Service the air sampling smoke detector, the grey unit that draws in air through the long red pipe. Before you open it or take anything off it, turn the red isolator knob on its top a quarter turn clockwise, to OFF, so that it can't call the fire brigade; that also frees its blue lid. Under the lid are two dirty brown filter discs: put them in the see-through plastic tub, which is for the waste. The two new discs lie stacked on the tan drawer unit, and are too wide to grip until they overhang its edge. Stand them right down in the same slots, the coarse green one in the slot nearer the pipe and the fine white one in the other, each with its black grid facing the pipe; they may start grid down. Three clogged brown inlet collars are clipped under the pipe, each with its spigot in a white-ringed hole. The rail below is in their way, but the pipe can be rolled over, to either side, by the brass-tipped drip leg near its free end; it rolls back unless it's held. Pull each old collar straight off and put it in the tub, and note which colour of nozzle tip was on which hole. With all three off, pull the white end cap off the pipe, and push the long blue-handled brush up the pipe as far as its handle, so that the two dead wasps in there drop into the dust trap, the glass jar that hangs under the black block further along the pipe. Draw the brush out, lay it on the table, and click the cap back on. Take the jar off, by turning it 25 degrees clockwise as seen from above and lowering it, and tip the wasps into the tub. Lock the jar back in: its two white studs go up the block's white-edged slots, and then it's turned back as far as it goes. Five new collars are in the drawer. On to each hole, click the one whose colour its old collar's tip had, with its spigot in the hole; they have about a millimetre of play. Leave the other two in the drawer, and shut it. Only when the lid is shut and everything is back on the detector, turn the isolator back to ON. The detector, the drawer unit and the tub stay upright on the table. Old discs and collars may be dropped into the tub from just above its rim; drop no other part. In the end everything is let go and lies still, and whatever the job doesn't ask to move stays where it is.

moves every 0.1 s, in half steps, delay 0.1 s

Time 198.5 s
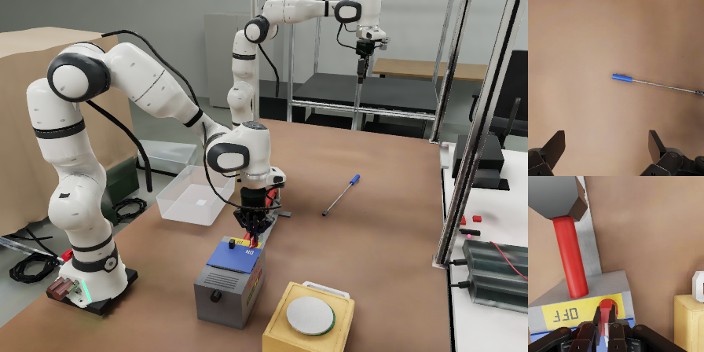C529 R493686485500600501586500449013e396551468 L607608662502600500463501407090e497557708

R500502500500602500490
R500502500500600502490
R500502502500600502490
R500502502500600502490
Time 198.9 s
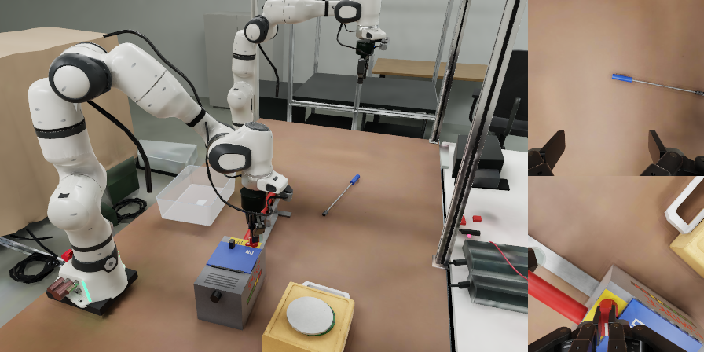C529 R493686485500600500524500403013e396552468 L607608662502600500463501407090e497557708

R500502502500602500490
R500502502500556500490
R499502504500510500490
hold
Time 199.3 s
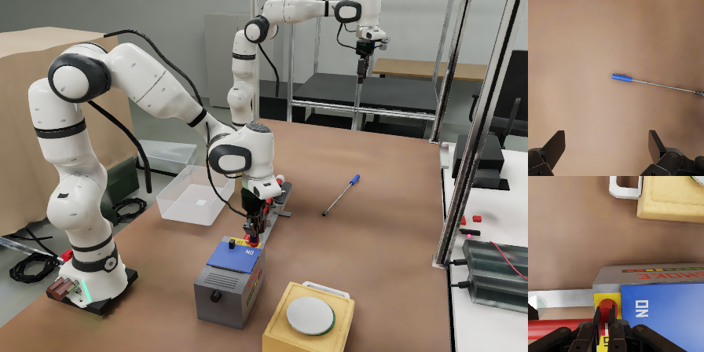C529 R493686485500600500470500404013e397552467 L607608662502600500463501407090e497557708

hold
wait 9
R499502504500500500521
R499502504500500500521
R499474504500484500521
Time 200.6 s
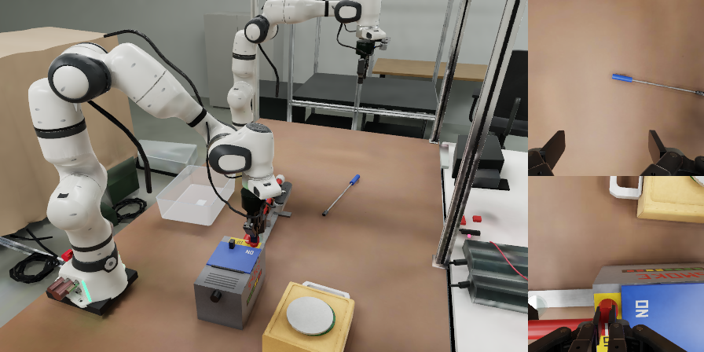C529 R493686485500600500471500404018e396552467 L607608662502600500463501407090e497557708

R503442494500470498512
R500448490500442500500
R495482491500418502500
R499510496500412502500
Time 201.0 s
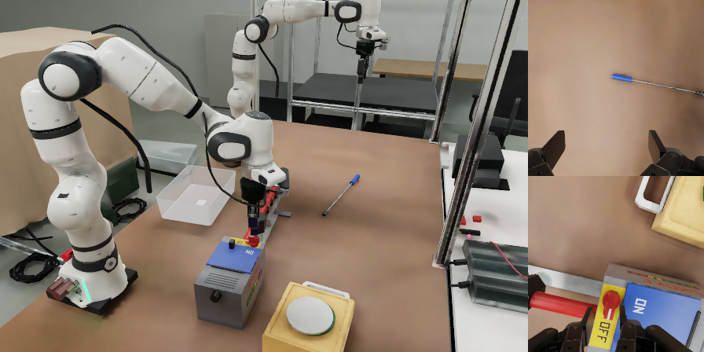C529 R492679486500600500514500401034e392551467 L607608662502600500463501407090e497557708

R505502495500412500500
R503492494500412498500
R499494492500412500500
R476498486500436500500
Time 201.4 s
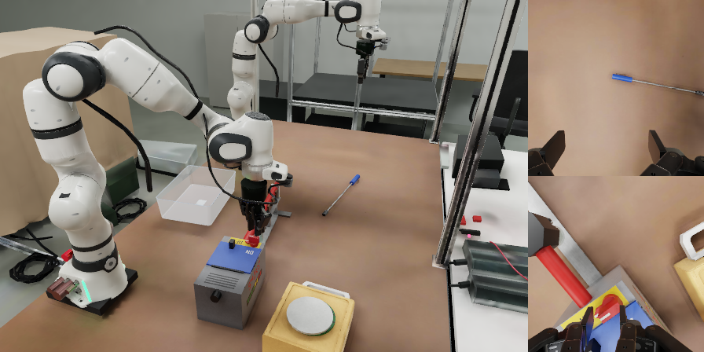C529 R493679486500600500574500433034e391551467 L607608662502600500463501407090e497557708

R454498481500460500500
R464494484500480498500
R472494486500484498500
R474498486500478500500
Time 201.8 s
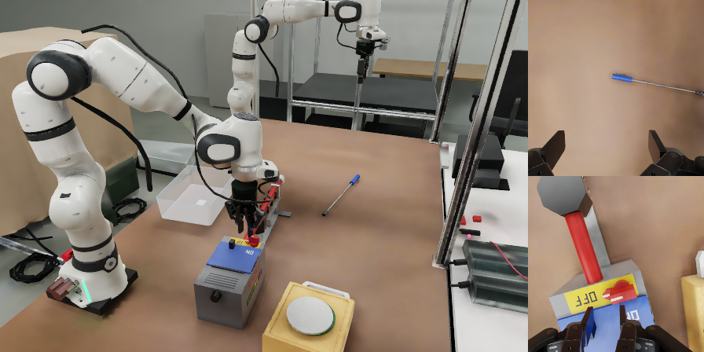C529 R486679484500600501587501450034e385550466 L607608662502600500463501407090e497557708

R464500484500478500500
R479494489500488498500
R485496492500490500500
R487498490498488500500
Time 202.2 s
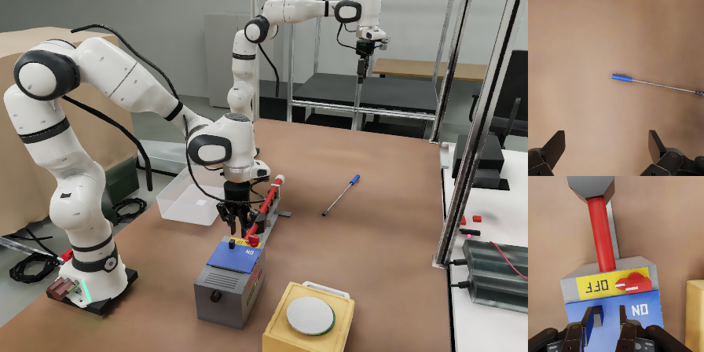C529 R481679482500600501592501461034e380549464 L607608662502600500463501407090e497557708

R483498491498490500500
R483496491500490498500
R485498492500490500500
R485498490500490500500
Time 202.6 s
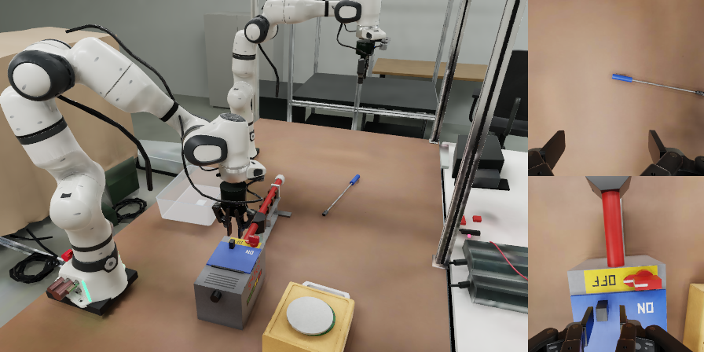C529 R478679481499600500595501468034e377549464 L607608662502600500463501407090e497557708

R487496492500490500500
R491496493
R497496493
R501496496
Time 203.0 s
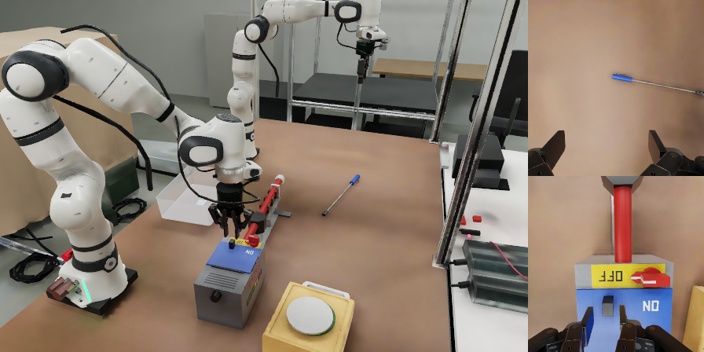C529 R476679481499600501596501472034e375549463 L607608662502600500463501407090e497557708

R501496496
R499498496
R499498496
R499498496
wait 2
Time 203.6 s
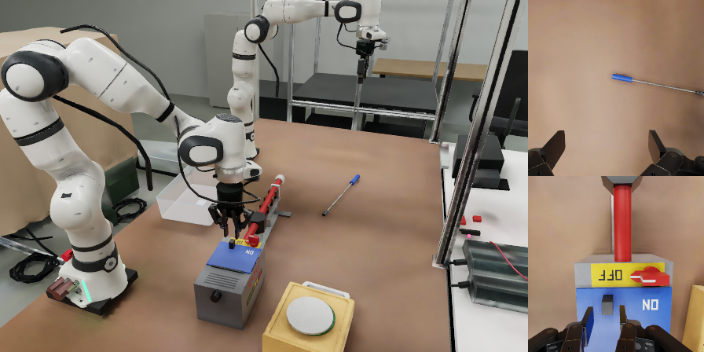C529 R476679480499600500596501472034e376549463 L607608662502600500463501407090e497557708

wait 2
R500516498485500504500
R500530498470500508500
R504540503464502509500
R506536499468502509500
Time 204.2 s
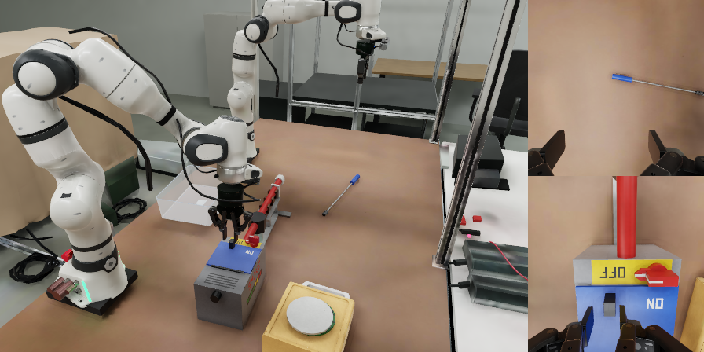C529 R475683480496599487596500473034e380550465 L607608662502600500463501407090e497557708

R505518493481502505500
R504506499494500501500
R502498498500500500466
R500500498500500500466
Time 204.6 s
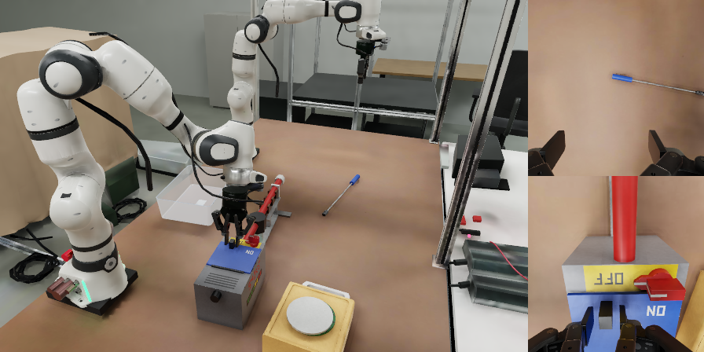C529 R476686480493597476596500472031e389550469 L607608662502600500463501407090e497557708

R500502500500500500469
R500502500500500500479
R499478492513500496485
R496454485526500492485
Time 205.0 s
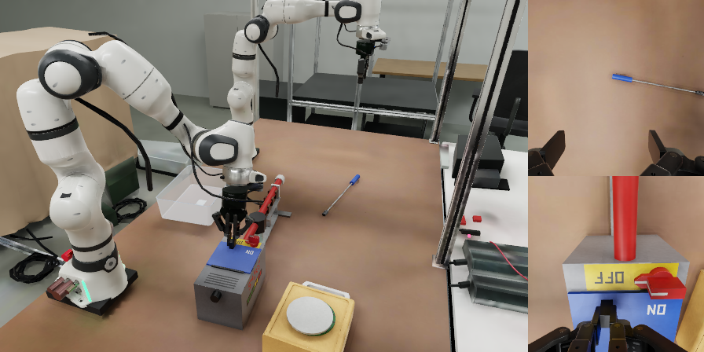C529 R475686479493597478596501472015e384550467 L607608662502600500463501407090e497557708

R492436472534500489485
R491440466532500491490
R489456464532500491490
R490462460532498491490
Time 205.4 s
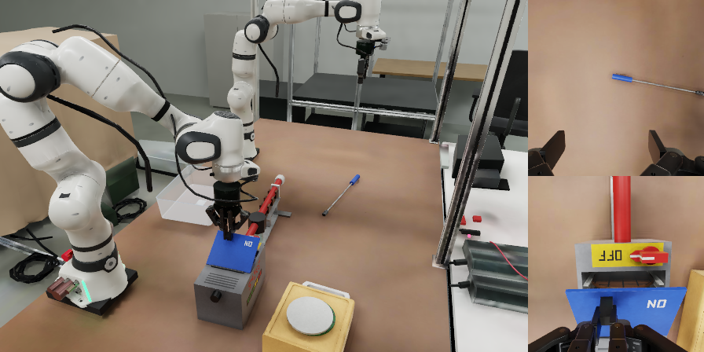C529 R474675474499600499596501472015e370550462 L607608662502600500463501407090e497557708

R487466451532498489490
R486472447532500491490
R486482445532500491490
R486488445532498491490
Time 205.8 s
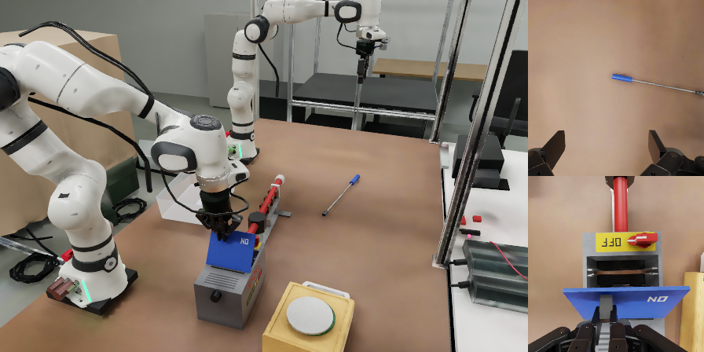C529 R471669464506597522596500472015e357553455 L607608662502600500463501407090e497557708

R485498443532498491490
R485504441530500490490
R493504467517500495490
R496508475515500494490
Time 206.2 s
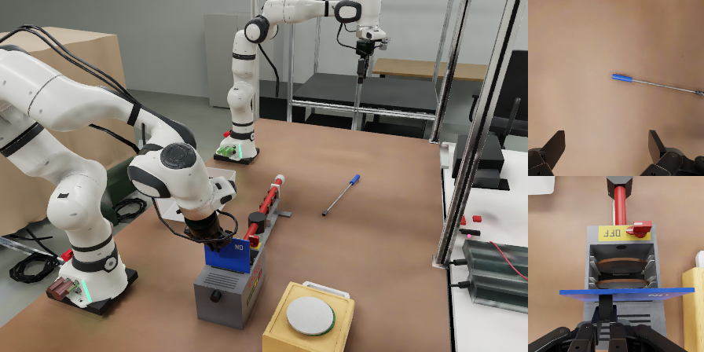C529 R467669451513589543596500472015e353555449 L607608662502600500463501407090e497557708

R495510477519498495490
R493516467523500493490
R497510479510500498490
R500506490507498497490
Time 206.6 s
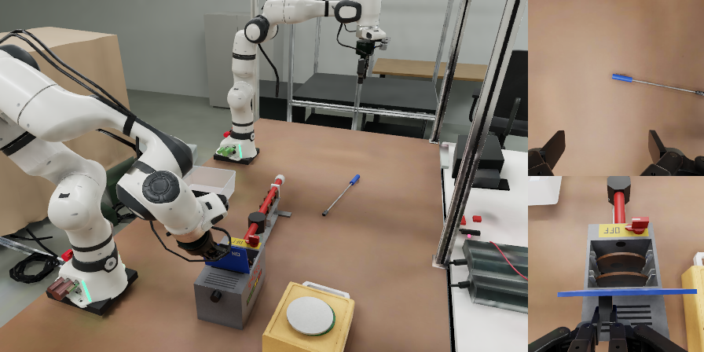C529 R466672447515584552596500472015e355555446 L607608662502600500463501407090e497557708

R500508490509498497490
R498512486513500496490
R498512488509500497490
R500510490506500499490
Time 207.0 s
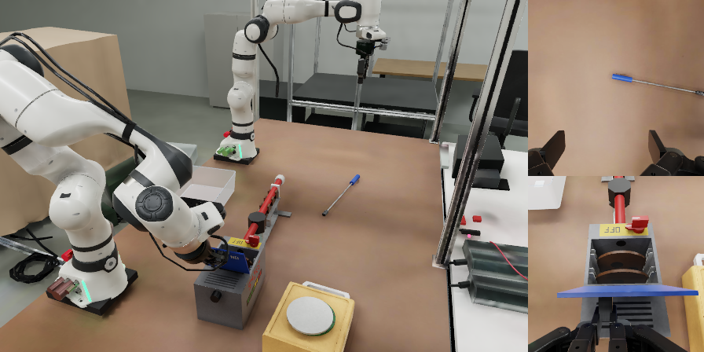C529 R465674444517580558596500472015e358555444 L607608662502600500463501407090e497557708

R500510490506500499490
R500510490509500497490
R501508492507500497490
R503502496
